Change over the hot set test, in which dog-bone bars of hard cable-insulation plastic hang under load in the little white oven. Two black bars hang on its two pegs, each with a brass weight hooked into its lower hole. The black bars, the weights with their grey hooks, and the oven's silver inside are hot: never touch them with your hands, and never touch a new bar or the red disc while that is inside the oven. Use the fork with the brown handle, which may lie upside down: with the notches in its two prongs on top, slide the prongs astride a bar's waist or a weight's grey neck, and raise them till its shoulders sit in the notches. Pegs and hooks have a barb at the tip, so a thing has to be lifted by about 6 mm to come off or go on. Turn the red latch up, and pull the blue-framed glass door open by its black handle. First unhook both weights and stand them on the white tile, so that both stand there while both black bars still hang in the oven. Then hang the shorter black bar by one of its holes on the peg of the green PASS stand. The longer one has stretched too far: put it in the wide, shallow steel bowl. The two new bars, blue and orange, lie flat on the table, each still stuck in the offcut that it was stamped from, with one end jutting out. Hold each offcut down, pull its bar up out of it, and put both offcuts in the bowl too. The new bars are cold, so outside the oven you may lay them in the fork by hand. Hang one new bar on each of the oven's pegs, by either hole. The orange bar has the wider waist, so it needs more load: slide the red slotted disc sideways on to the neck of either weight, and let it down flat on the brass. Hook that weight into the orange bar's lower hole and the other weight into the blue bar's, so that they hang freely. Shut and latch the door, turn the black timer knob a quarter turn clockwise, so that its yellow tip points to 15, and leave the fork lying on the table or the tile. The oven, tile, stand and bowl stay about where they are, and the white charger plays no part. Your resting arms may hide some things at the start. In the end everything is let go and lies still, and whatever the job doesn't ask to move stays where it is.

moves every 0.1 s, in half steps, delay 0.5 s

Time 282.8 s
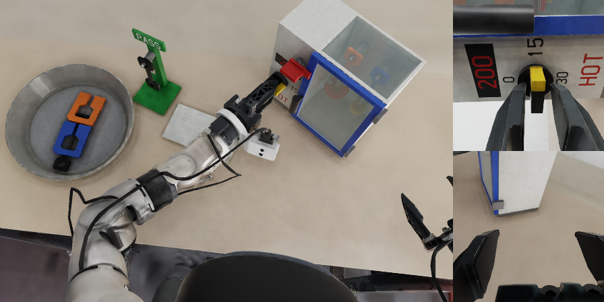C570 R575642287472538588591480538070e581610204 L522647335571502570496600501020e457633271

hold
L500500498500500500510
L497500496500500500510
L478496477500500500509
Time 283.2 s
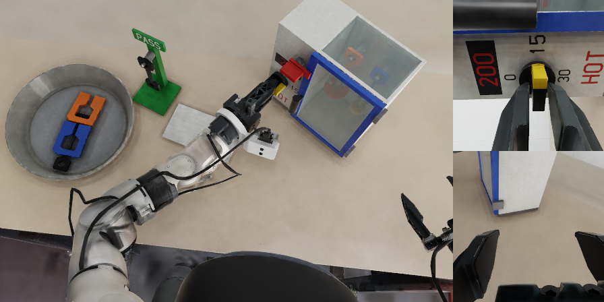C570 R575642287472538588591480538070e581610204 L521646335571501571497600502015e457633271

L458492458
L439468439500500500521
L437444428502502498519
L446436434504502497520
L462442446501502496511
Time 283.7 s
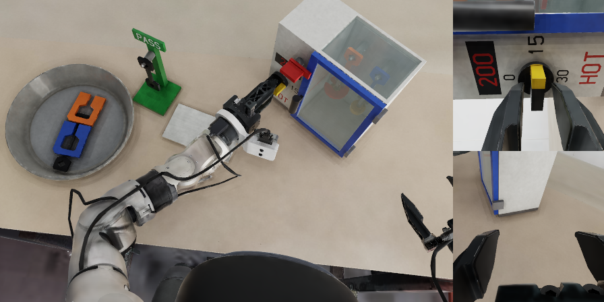C570 R575642287472538588591480538070e581610204 L521647335571501571497600502024e455633270

L476458464501502496511
L480472475499500496506
L490486488
L493494495
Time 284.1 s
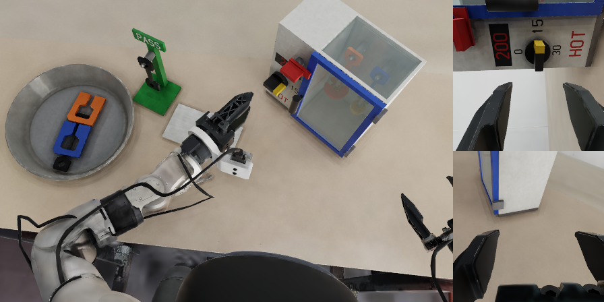C570 R575642287472538588591480538070e581610204 L509643325570503571495600501047e443632263

hold
L496502499
hold
hold
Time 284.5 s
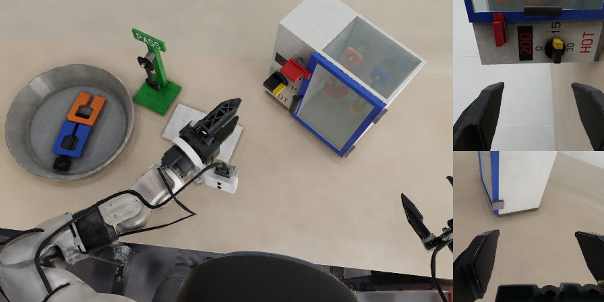C570 R575642287472538588591480538070e581610204 L505637318571501570496600502059e436628258

hold
hold
hold
hold
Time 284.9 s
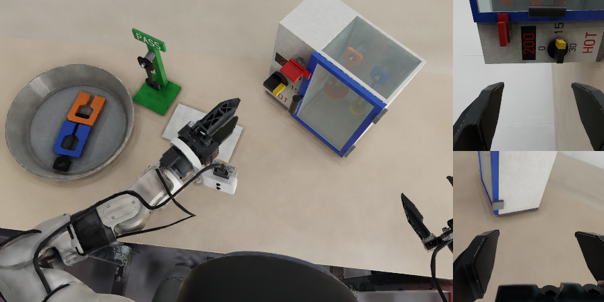C570 R575642287472538588591480538070e581610204 L504636318571500570497600502059e435628258

hold
hold
hold
hold
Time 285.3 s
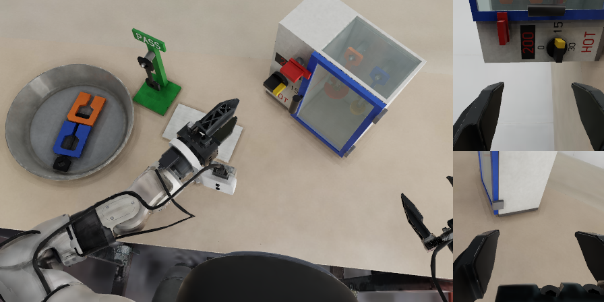C570 R575642287472538588591480538070e581610204 L504636318571501571497600502059e435628258

hold
hold
hold
hold
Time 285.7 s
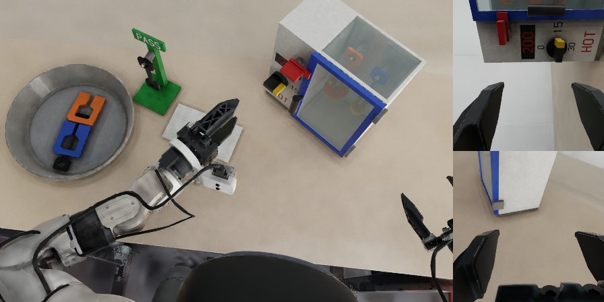C570 R575642287472538588591480538070e581610204 L504636318571501571497600502059e435628258

hold
hold
hold
hold
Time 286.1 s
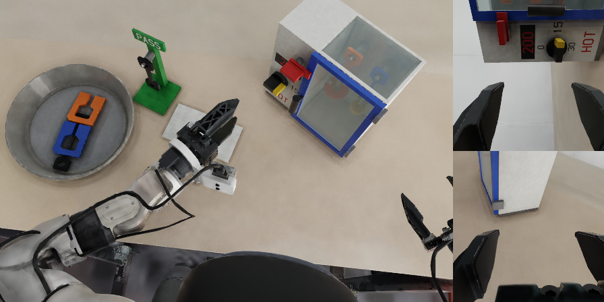C570 R575642287472538588591480538070e581610204 L504636318571501571497600502059e435628258

done
